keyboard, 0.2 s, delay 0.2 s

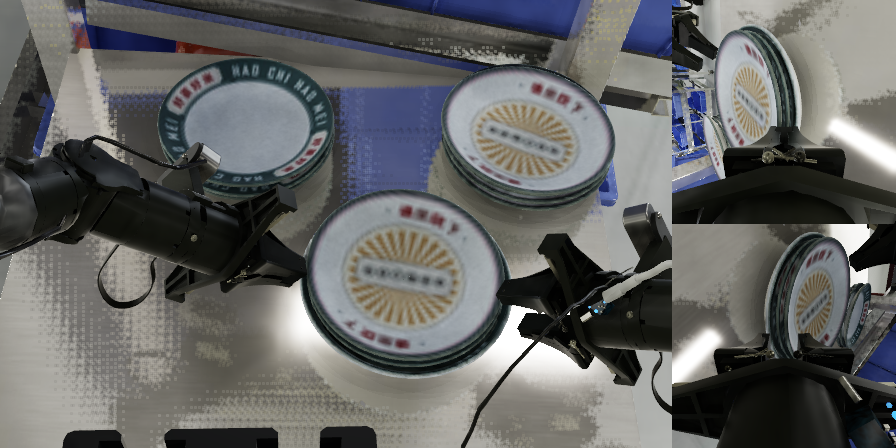R 198 687 393, -64 66 40, -55 -75 37, 30. L -18 691 433, 74 66 11, -65 75 -12, 0. Camera 762, 3 82 57, 100 -4 0

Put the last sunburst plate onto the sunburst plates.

R> a3 f1 w1 L> d7 w1
